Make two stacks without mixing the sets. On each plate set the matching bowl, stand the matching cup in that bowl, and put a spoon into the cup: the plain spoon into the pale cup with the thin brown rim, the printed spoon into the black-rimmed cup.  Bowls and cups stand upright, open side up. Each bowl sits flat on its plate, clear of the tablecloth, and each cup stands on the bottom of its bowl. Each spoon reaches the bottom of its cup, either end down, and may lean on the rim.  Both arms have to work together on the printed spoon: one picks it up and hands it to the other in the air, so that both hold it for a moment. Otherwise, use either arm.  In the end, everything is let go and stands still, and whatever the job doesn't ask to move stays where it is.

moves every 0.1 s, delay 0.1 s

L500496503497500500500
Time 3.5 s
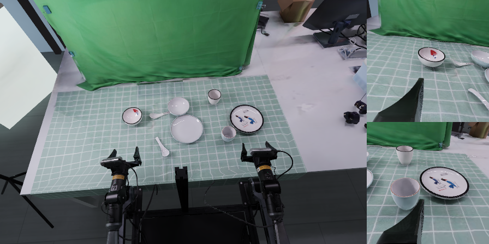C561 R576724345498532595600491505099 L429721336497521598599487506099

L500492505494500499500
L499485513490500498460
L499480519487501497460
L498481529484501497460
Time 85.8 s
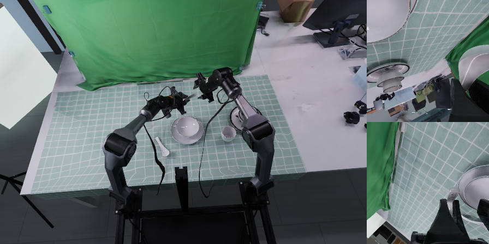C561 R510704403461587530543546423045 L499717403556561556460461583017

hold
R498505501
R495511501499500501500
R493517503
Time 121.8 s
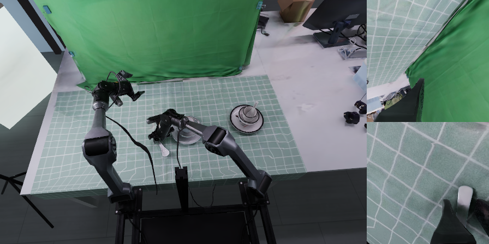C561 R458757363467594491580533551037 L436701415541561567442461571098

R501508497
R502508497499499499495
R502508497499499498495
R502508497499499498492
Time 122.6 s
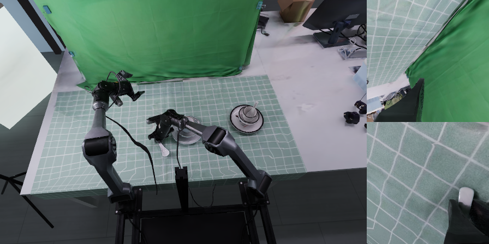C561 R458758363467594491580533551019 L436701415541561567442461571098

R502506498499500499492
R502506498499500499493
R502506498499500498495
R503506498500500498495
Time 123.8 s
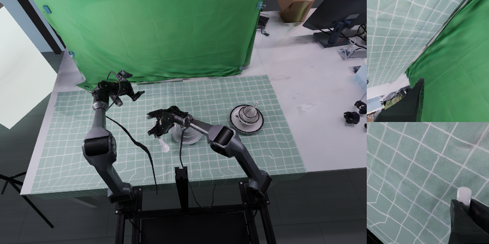C561 R458744366459591503577533554015 L436701415541561567442461571098

R511466539524502511500
R514466542524503510500
R517465540525502509500
R518465538525502509500
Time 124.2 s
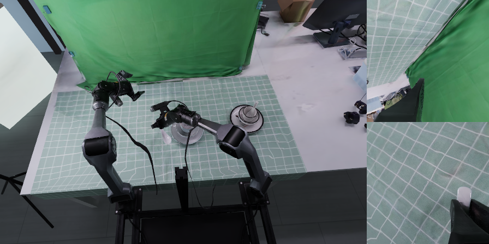C561 R461735375450584523575529559015 L436701415541561567442461571098

R519464532525501509500
R519464528525500509500
R520463520525498510500
R520462515525497511500
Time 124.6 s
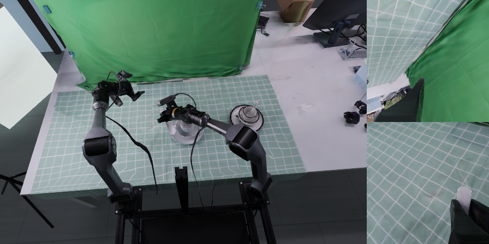C561 R468723386443568546574518565015 L436701415541561567442461571098

R522462508524495511500
R523462503524494510500
R526463499525495510500
R529465496525496510500
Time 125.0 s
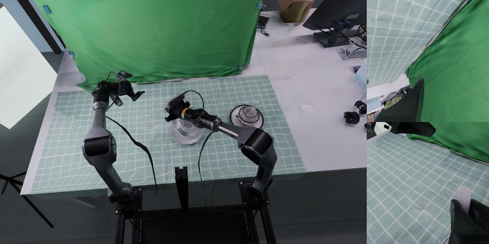C561 R475713387434549558569507572015 L436701415541561567442461571098

R531470496525499509500
R530476497523501508500
R524482499517502506500
R520491501515502505500
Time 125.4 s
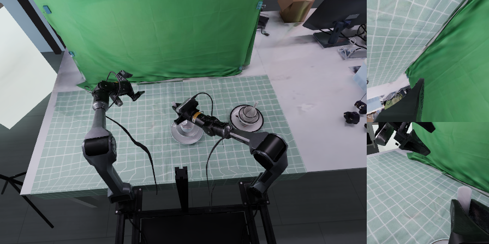C561 R484705385430528565567493574015 L436701415541561567442461571098

R517497501513502504500
R513499501510502504500
R509501501507502503500
R505502502504501502500
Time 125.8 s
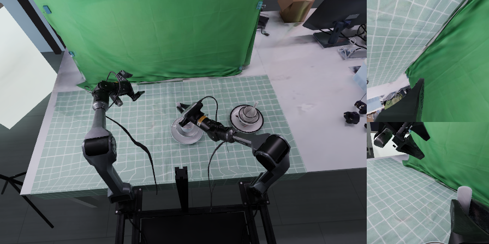C561 R489705384430517569568486572015 L436701415541561567442461571098

R503506502
R502508502
R502510502
R502511502
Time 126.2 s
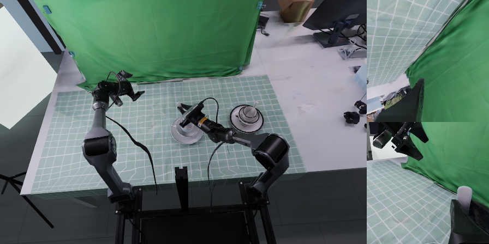C561 R489706384430515570568486571015 L436701415541561567442461571098

R502510502
R501507502
R501504501
R501503501
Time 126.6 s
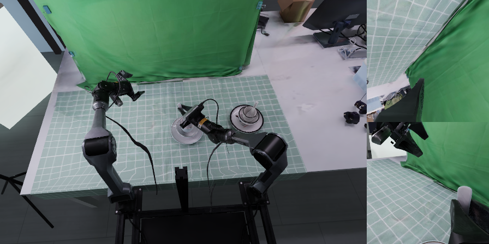C561 R490708385430515570569485571015 L436701415541561567442461571098

R501503501
R501503501
R501503501
R501503501
R501502501
hold
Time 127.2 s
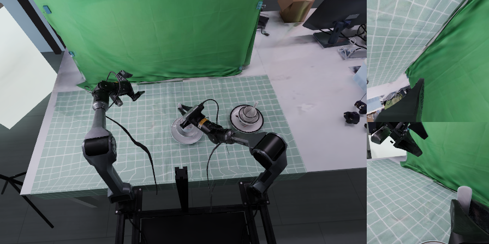C561 R490709385430514570569485571015 L436701415541561567442461571098

hold
hold
hold
R500507500
R500514500
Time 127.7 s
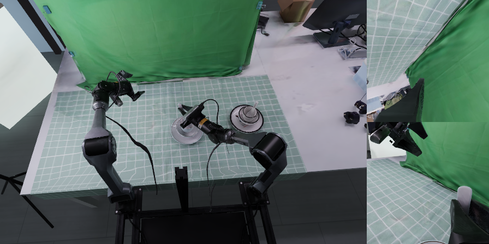C561 R490709385430514570569485571015 L436701415541561567442461571098

R500524500
R499531500
R499531500
R499528500
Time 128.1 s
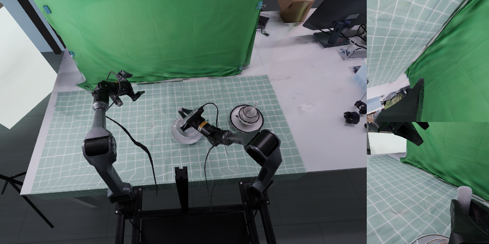C561 R490717385431515570569485571015 L436701415541561567442461571098

R499522499
R499518499
R499513499
R499510499
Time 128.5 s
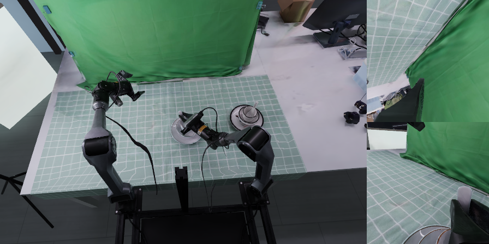C561 R490726385431515571569485571015 L436701415541561567442461571098

R499506499
R500506499
R500505499
R500505499
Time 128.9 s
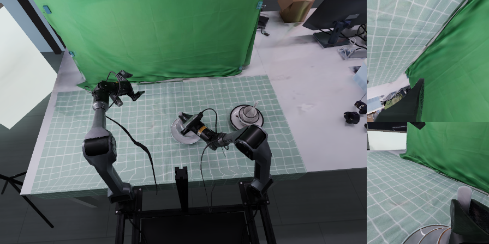C561 R490727385430513571569485571015 L436701415541561567442461571098

R500504499500500499523
R500504499500500499523
R501503499500500499513
R501503499
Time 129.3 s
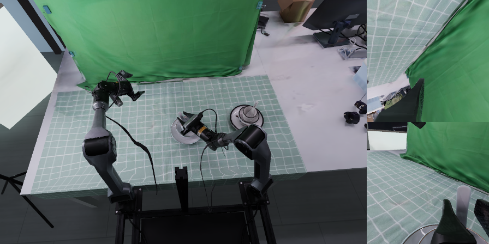C561 R490728385430513571569485571037 L436701415541561567442461571098

R500503499
R500502499
R500502499
R504498495
R508494491
R514486486
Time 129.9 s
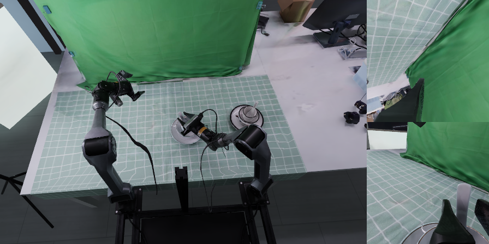C561 R490728385430514571569485571038 L436701415541561567442461571098

R518479482
R522473479
R525471476
R524474477498500498540
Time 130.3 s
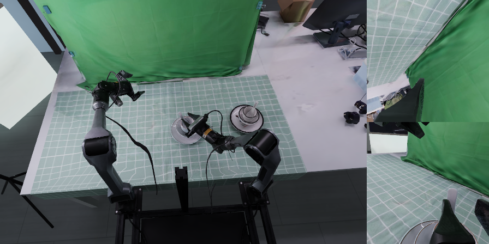C561 R496720379430512571569485571038 L436701415541561567442461571098

R521479480498500498540
R516487485498500498540
R513491488499500498526
R508496492499500498513
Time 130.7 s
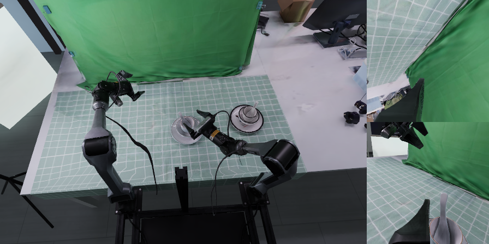C561 R503712373430512571569486571090 L436701415541561567442461571098

R504500496
R502502498
R501502498
R501502498
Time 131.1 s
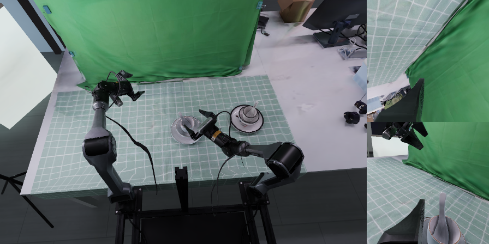C561 R504711371430513570569486571098 L436701415541561567442461571098

R501502498
R501501498
R501501499
hold
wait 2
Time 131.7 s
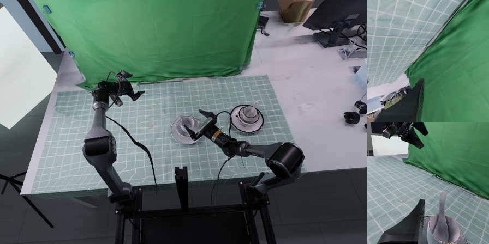C561 R504711371430513570569485571098 L436701415541561567442461571098

hold
hold
hold
hold
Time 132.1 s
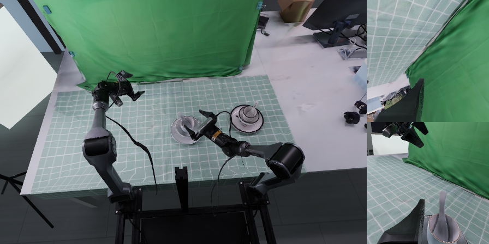C561 R504712371430514570569485571098 L436701415541561567442461571098

hold
hold
hold
hold
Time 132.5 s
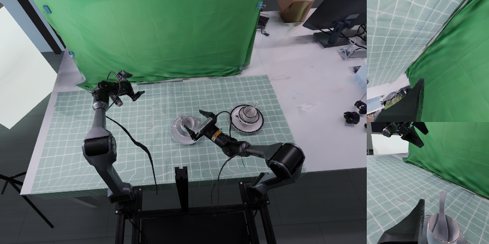C561 R504712371430514570569485571098 L436701415541561567442461571098

hold
hold
hold
hold
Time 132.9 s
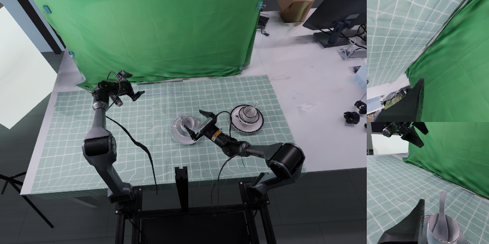C561 R504712371430514570569485571098 L436701415541561567442461571098

done
